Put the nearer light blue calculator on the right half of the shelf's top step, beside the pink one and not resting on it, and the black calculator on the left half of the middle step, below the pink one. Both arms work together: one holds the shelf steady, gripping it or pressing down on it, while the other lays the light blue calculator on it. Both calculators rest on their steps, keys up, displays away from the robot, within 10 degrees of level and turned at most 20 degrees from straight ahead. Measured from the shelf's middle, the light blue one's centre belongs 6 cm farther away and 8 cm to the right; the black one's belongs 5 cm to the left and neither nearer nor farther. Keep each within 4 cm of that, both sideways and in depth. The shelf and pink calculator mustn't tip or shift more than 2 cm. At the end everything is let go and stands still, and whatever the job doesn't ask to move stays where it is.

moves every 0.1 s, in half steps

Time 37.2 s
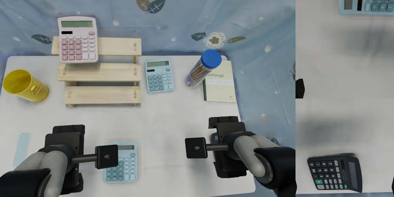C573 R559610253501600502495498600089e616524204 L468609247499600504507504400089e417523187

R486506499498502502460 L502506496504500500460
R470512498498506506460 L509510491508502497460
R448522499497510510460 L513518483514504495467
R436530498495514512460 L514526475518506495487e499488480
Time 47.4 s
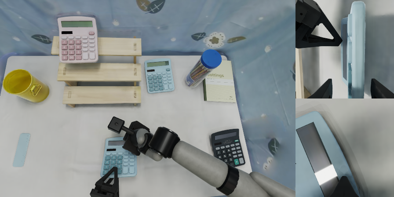C573 R493659258453588499538522590000e580583217 L488646232525556579502581441036e419569159

L498506506500500500464
L496504504500500500464
L496502502500500500479
L496500504500500500491
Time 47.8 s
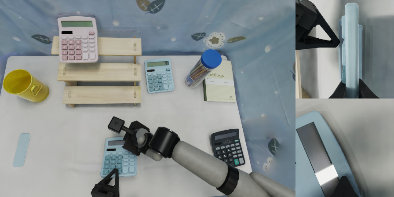C573 R493659258453588499538522590000e580583217 L489647232526557578502580440010e420570159

L496500504500500500491
L496502504500500500491
L496500504
L496500504
L496500504
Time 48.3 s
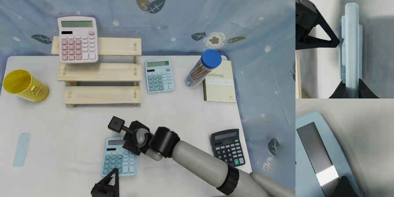C573 R493659258453588499538522590000e580583217 L489647233526557578503580440010e419570159

L496500502
L496500502
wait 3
R509492509500502504500
R517482521499504508500
R533472538497510514500 L500492502
R540464557497514518500 L504484498
R536466554499512518500 L504484496
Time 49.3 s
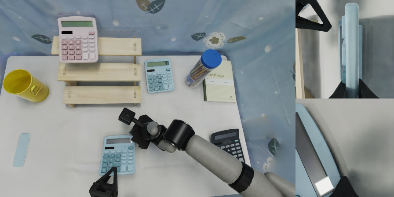C573 R499656263446584499541528587000e585581216 L487646234525557578502581441010e419569160

R534470552497512518500 L506468504502500500491
R534470558497516522500 L505456512
R534474558499516520500 L507454516504500500491
R533482548497514520500 L504456532510502499491
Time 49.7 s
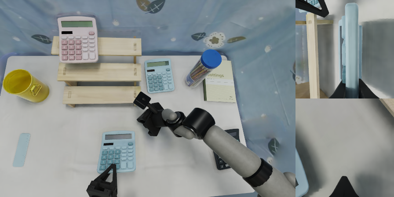C573 R506649275434575504546535582000e590579215 L487637238524554581503583444010e417566162

R527488540493514522500 L507458542512502499491
R527486542495516520500 L505454548512500499491
R518484535497516520500 L508450554514500499491e500494528
R505484522497516522500 L508452558516502501491e502498532
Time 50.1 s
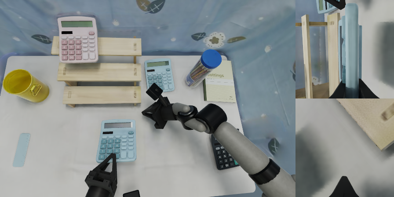C573 R509647282425565509548545575000e592580213 L488629247525547585502587451010e417565165

R503488514495516522500 L506450564516502501491
R503488514495516522500 L502454562516500501491
R499486514497516522500 L506456560516500499491
R497484512497514520500 L506458558516500499491
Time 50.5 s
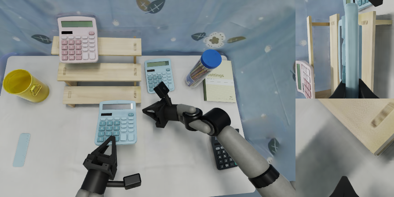C573 R510645284418556514549554569000e592583210 L488620259524538589501592461010e418566169

R493488518499512516500 L506456558514502499491
R490488533501510514500 L508454558514502499491e506504530
R487486539501510514500 L508454560516502501491
R479486542501506512500 L508464562514502501491
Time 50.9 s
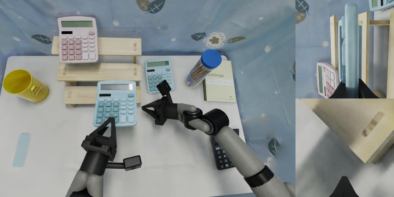C573 R509646287415549519549560564000e590586209 L488612271524528593500596471010e419567174

R475488548503504508500 L508470564514502499491
R477486552502504506500 L506472564514500499491
R483480545504502506500 L508482564512502499491
R486482535504502504500 L509492568510502497491
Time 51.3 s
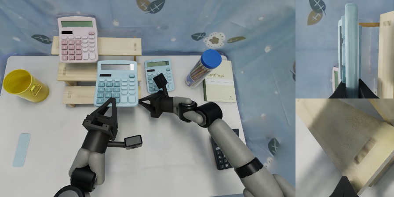C573 R505646294414547520548562562000e584586214 L488606286525518595500598482010e423573180

R492488527 L505494572510500499491
R495490520 L507494572510502499491
R499488516 L509496570512502499491
R499488512 L507496572512502499491e544544529
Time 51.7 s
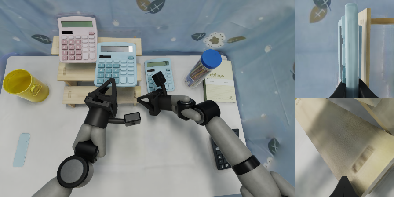C573 R504646295414547520548563561000e582586215 L487607301524512596499599488010e429579187

R501488512 L511496571512502499491e550544529
R501488512 L510502565510500499491
R501490510 L514506557508502499491
R498496504 L508498536506502500491
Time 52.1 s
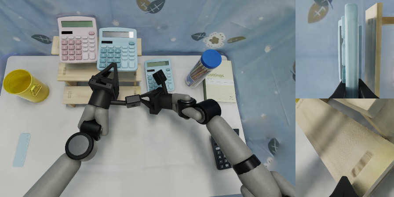C573 R504645296414546521548562562000e582586215 L487609313525507597499600493010e437584193

L506492532508500499491e533522514
L512498529508502499491e539528511
L512510527506500498491
L513518517
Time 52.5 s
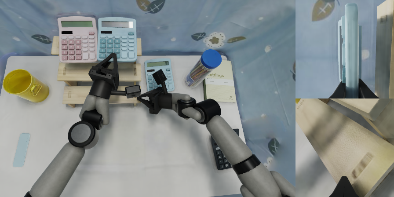C573 R504644297414546521548562562000e582586215 L487608320524502597500600498010e443588196

L509508513
L505498514504500502491
L507492510506500502491e524520496
L511496507e528524494
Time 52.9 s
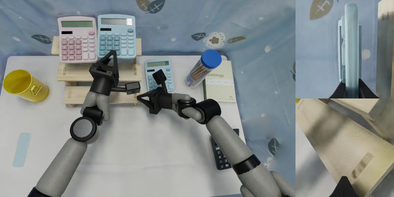C573 R504644297414546521548562562000e582586215 L486607323523499597499600501010e447589198

L510508503
L516516501
L510512505500502500491
L510510505e524514500
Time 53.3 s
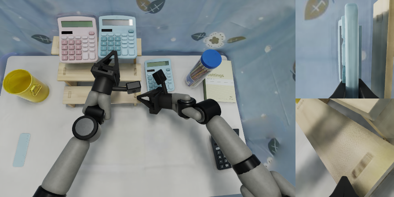C573 R504644297414546521548562562000e582586215 L487610324523501597500600499010e449591198

L510498503e520514497
L510500499
L514502495
L514502495
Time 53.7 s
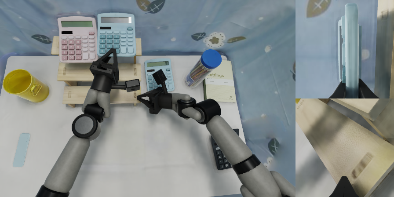C573 R504644297414546521548562562000e582586215 L486609325522499597500600501010e451592198

L512504495
L512502495
L510502495
L508502497
L504500498
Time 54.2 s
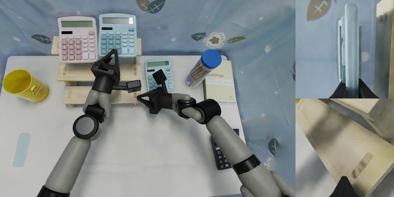C573 R504644297414546521548562562000e582586215 L487609325523499597500600501010e451592198

hold
hold
hold
hold
R500502502
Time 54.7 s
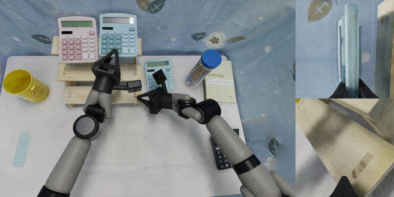C573 R504645297414546521548562562000e582586215 L487609325523499597500600501010e451592198

R500508500
R500508500
R498508500
R498508500
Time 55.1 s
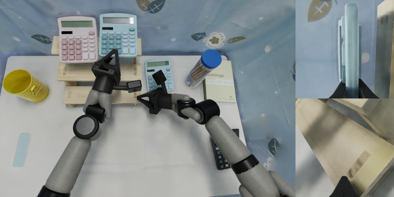C573 R504646297414546521548562562000e581586216 L487609325523499597500600501010e451592198

R498510500
R498510500
R498510500
R500510500
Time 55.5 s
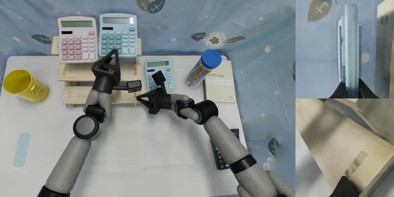C573 R504647297413545522548562563000e580586216 L487609325523499597500600501010e451592198

R500514498
R500514500
R502514498
R500500500500500500500
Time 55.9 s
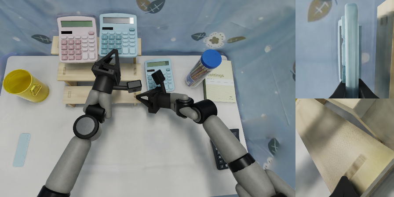C573 R503647298413544522547562563000e579586217 L487609325523499597500600501010e451592198

R500500500
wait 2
R502504498
R502506498
R502508498 L504504498
R504510496 L508510495e517514491
R502510496 L511516491502500500491e523518488
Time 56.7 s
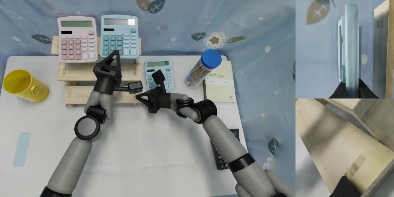C573 R503647298413543522547562563000e579586217 L489610324524499597499600501010e453593197

R504508496 L509516491
R504508496 L506514494
R502508496 L502506498
R502508496 L500508498506500500491
